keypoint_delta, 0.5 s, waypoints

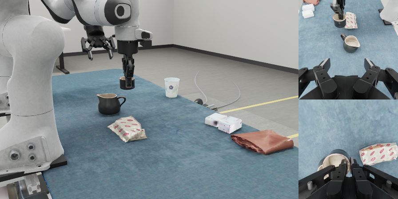R -78 285 1105, 0 100 0, 22 0 -97, 6. L -205 228 1308, 26 77 -59, -91 -1 -42, 77. Camera 427, 0 30 95, 100 0 0

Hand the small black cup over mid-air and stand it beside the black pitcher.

R406489608499501492501501505 L479540529501458464515456456
